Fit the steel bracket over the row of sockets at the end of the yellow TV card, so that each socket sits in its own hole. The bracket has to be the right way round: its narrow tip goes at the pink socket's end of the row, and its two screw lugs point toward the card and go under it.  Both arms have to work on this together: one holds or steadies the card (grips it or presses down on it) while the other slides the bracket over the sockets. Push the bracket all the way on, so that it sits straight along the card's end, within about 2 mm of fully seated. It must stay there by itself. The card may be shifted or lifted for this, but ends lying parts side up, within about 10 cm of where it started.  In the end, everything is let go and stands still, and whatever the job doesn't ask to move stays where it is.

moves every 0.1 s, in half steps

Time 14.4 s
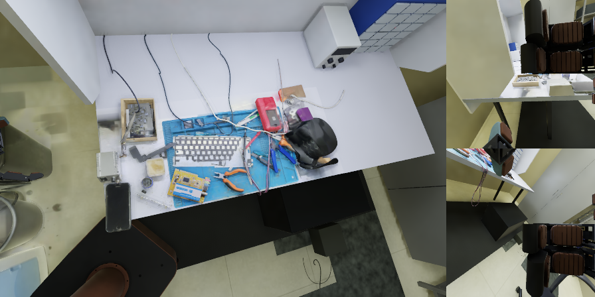C571 R555655147547563562420501560145e503650088 L401655291556538573580499439147e337639257

R501502506e502500502
R504504528498492502500e508502510 L499496504
R505508552495484505500e511502515 L499496504
R505510579493478505500e517502526
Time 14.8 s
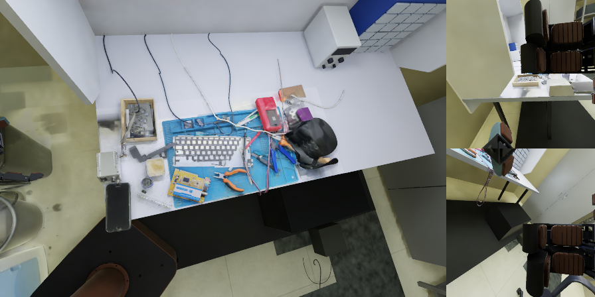C571 R555657154541566563416501554145e504651091 L401655291557538573580498439147e337640257

R501510598490474506500e521502535
R497512616488468508500e524500540 L499498504
R489510633486462507500e529498545
R481508641483458504500e532496550
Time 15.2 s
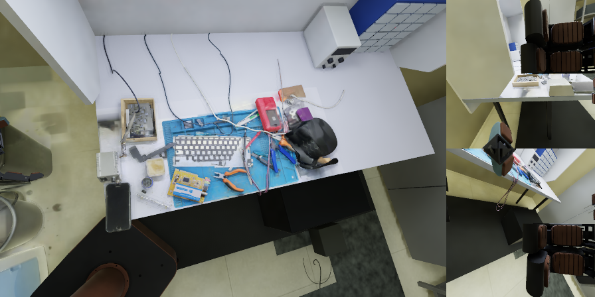C571 R553660180520576562405500530145e509650099 L401655291557538573580498439147e337640257

R471506649481454502500e533492554
R463504652480452500500e534488559
R453500649480450496500e534486559
R444498645477448493500e536480561
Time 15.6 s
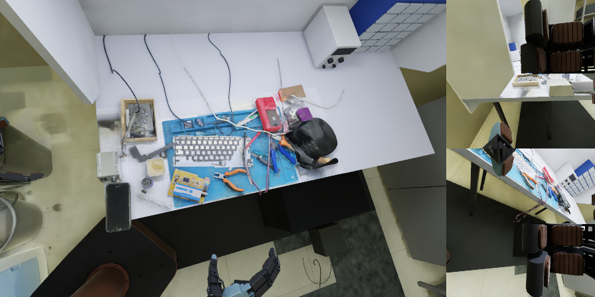C571 R543663212498586551400502493144e516648111 L401655291557538573580499439147e337640257

R438498632475450491500e536478559
R434494623476450487500e536474561
R431494610477450483500e535470557
R432494596478452481500e531468554
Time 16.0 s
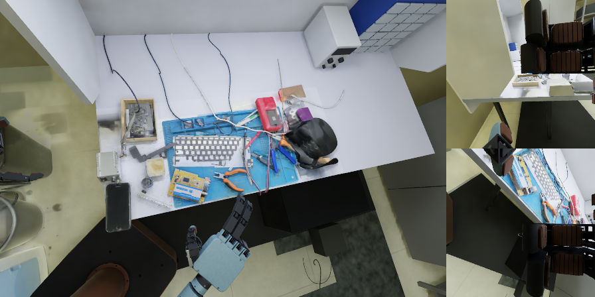C571 R528663237491595531411506455144e523643123 L401655291556538573580499439147e337640257

R439494581478456481500e530466552
R444494568480460481500e527466547
R449494556482462480500e524466542
R458494544486466481500e521468535
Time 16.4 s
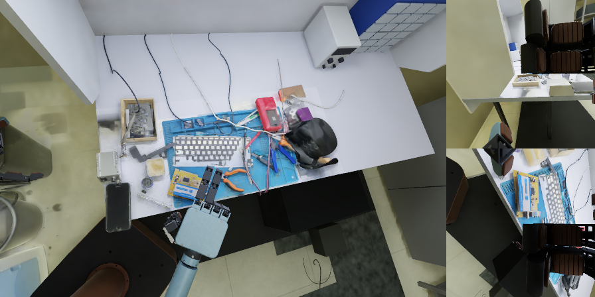C571 R514663250498599514430509429144e527636133 L401655291556538573580499439147e337640257

R466496535485470482500e519468533
R474496527487476485500e516472528
R481496520492480488500e512478521
R489496514494486490500e509482514
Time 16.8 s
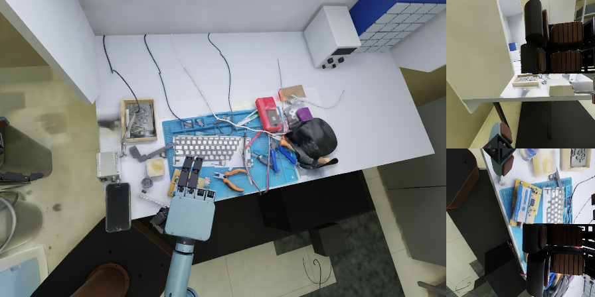C571 R508663255507600505445508417144e530631138 L401655291556538573580499439147e337640257

R498498508495494493500e506488510
R501498504e503494505
R503498503
R505498503
R505498503
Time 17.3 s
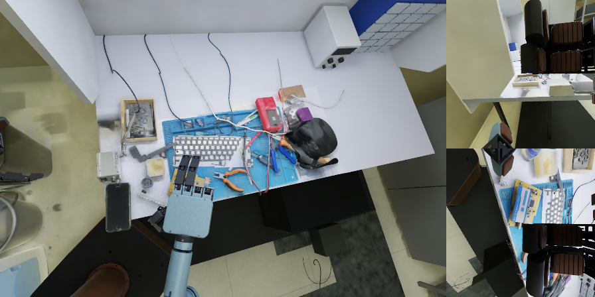C571 R507663256509599504447509416144e530630139 L401655291556538573580499439147e337640257

R506498501
hold
hold
R501512504500500500484
R499524506500500500484
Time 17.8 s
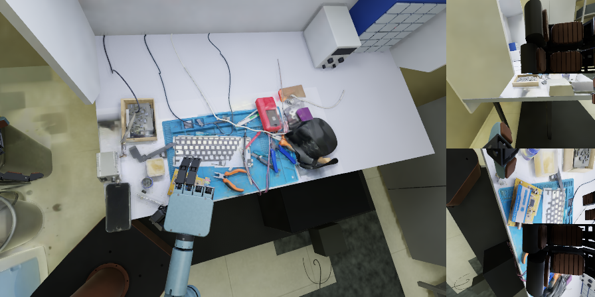C571 R508665257509600504446508416128e530630139 L401655291556538573580499439147e337640257

R501528504500500500482
R501528504500500500484
R501528504500500498480
R501528504500500498485
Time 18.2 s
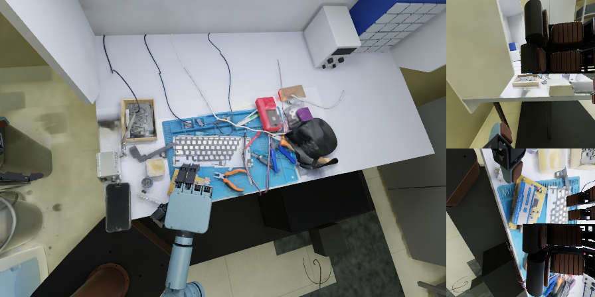C571 R508670258508600505447508416095e528630141 L401655291556538573580499439147e337640257

R501530504498500500480
R499528504498500500485
R501526504500500498482
R501528506500500498485
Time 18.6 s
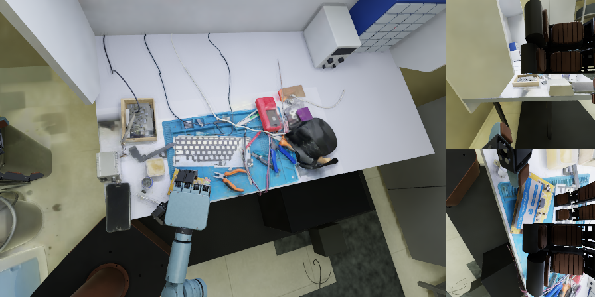C571 R507677258508600504447508416061e525629142 L401655291556538573580499439147e337640257

R502516502
hold
hold
hold
R500506502
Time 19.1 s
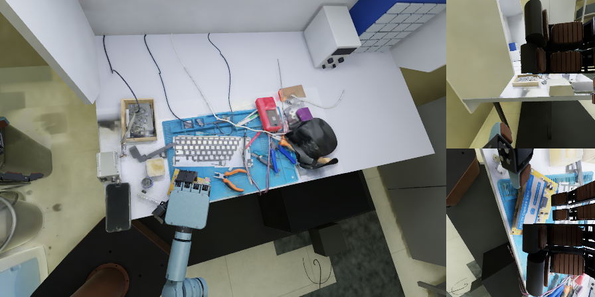C571 R508678259508600504447508416058e524629143 L401655291556538573580499439147e337640257

R498514502
R500514500
R500512500
R500512500
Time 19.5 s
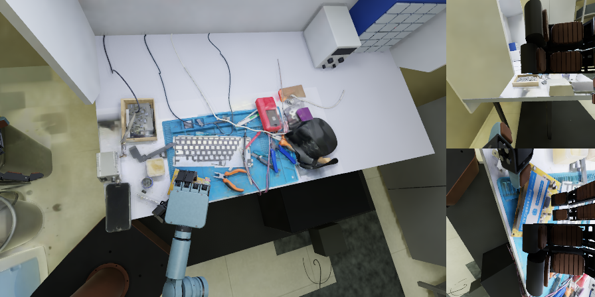C571 R507680259509600504447508416058e522629144 L401655291556538573580499439147e337640257

R500512500
R502508500500500500492
R500504500500500500492
R500502500500500500490
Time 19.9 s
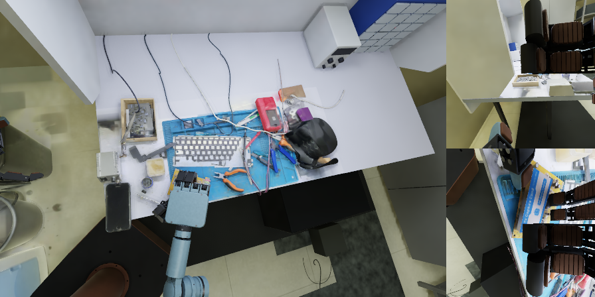C571 R508682259509600504447508416048e521629144 L401655291556538573580499439147e337640257

R500502500500500500494
R500502500500500500493
R500500500500500500495
hold
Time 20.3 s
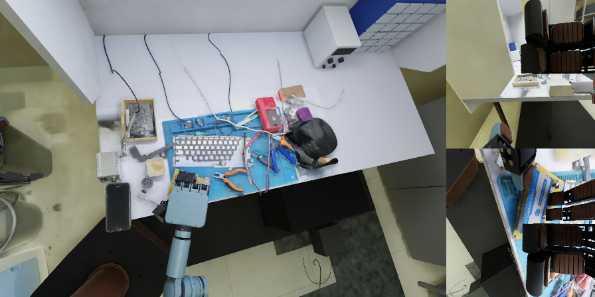C571 R507682259509600504447508416040e521629144 L401655291556538573580499439147e337640257

hold
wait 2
R500500500500500500494
R500500500500500500494
hold
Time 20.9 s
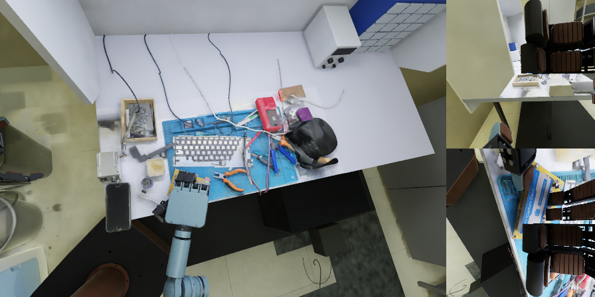C571 R507682259509600504447508416040e521629144 L401655291556538573580499439147e337640257

hold
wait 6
R507498495500494500500
R514496493500488500500
R520496492500484498500
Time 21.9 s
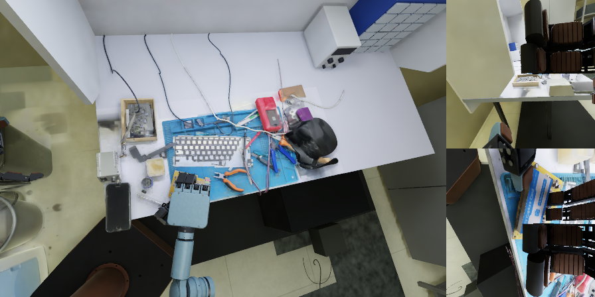C571 R508682258508600505452508413039e526628144 L401655291556538573580499439147e337640257

R519496490500482498500
R517498487500482498500
R519498488500480498500
R518500485498480498500
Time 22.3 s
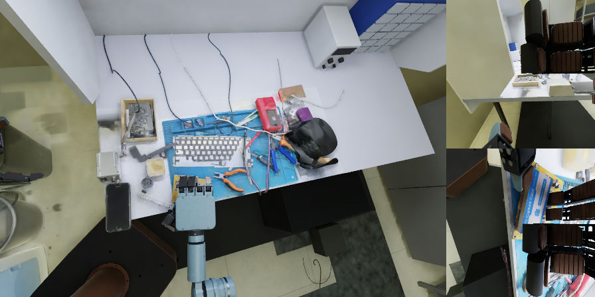C571 R510682256506600507464508407039e534624143 L401655291556538573580499439147e337640257

R519498486501480496500
R515498487501478496500
R515500487501478496500
R515500489501480496500
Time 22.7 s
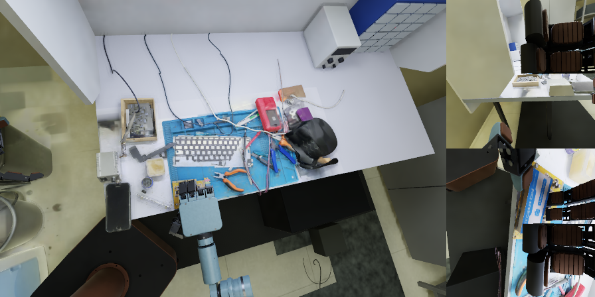C571 R512682252505600507482508402039e540617145 L401655291556538573580499439147e337640257

R515502489501482496500
R512500490500484498500
R512502492500486498500
R510502494500488498500
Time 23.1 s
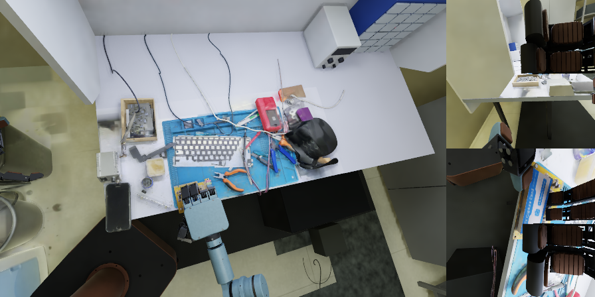C571 R515682250504600508492508401039e541615147 L401655291556538573580499439147e337640257

R508504493500488498500
R505502497500494498505e492510498
R502502500500500498505
hold
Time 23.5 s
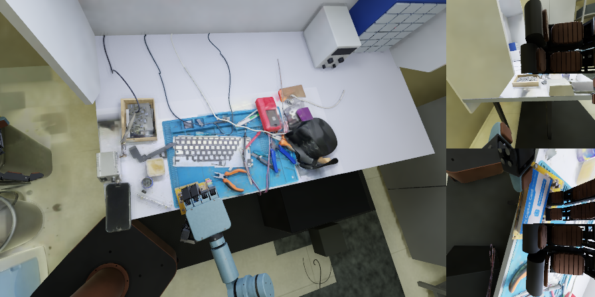C571 R516682249505599509497509400039e539616147 L401655291556538573580499439147e337640257

hold
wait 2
R500500500500500500510
R500500500500500500510
hold
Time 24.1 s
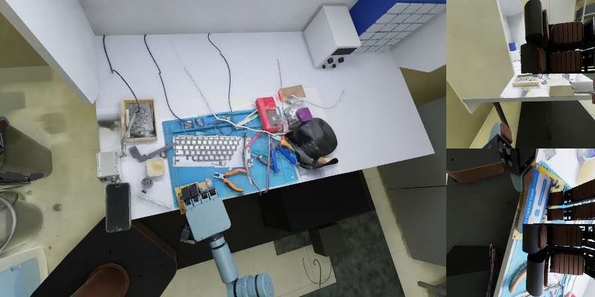C571 R516682249505599509497509400041e539616147 L401655291556538573580499439147e337640257

hold
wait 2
R500498500500498500508
R500496500500500500508
hold
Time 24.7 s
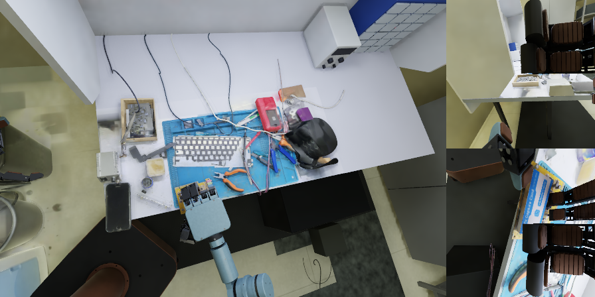C571 R515682249505599509497509400047e540616147 L401655291556538573580499439147e337640257

hold
hold
hold
R500482500
R500464500
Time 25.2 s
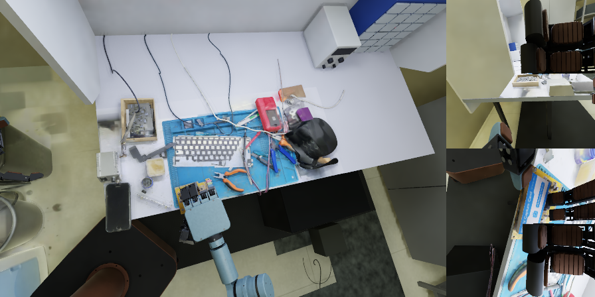C571 R515680249505599508497509400047e542614146 L401655291556538573580499439147e337640257

R496456501
R490458500
R461478500501506504488
R436500500500512508488e491542477
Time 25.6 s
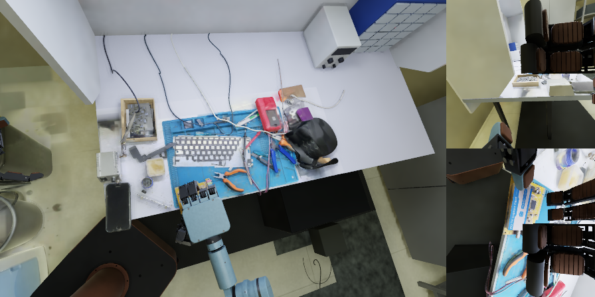C571 R514672250506599510494511401041e547610144 L401655291556538573580499439147e337640257

R427506498500512510487e477556476
R424506500500512510490
R441514497500508510494
R460520497500506508500
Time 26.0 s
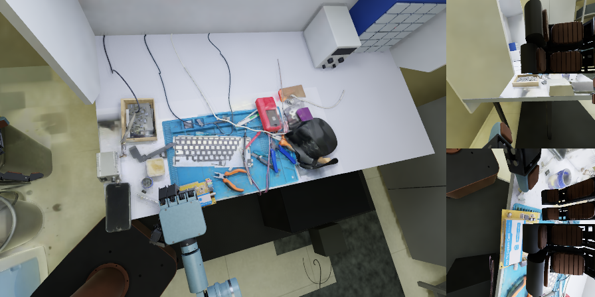C571 R497676250500600509486509401022e541621141 L401655291556538573580499439147e337640257

R482514500
R494504499
hold
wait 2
R500504502
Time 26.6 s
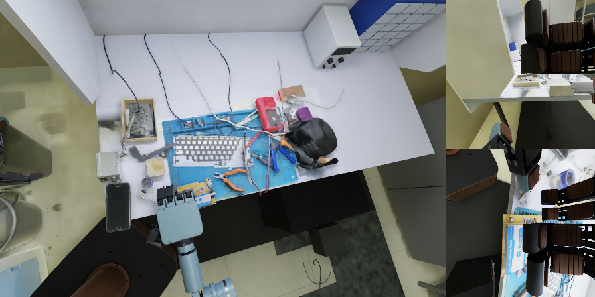C571 R496678249499600509484509402022e539623140 L401655291556538573580499439147e337640257

R502510502
R500514500
R500514500500498498500
R500514500
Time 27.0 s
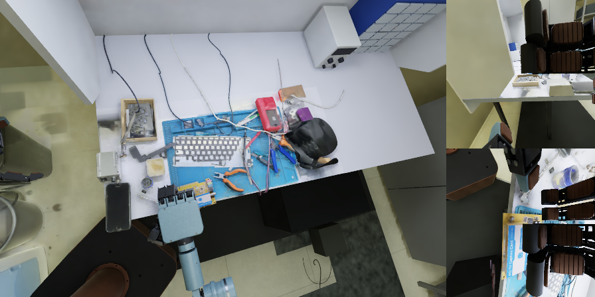C571 R497680250499600509485509402022e537624141 L401655291556538573580499439147e337640257

R500514500
R500512500
R498514502
R500508500
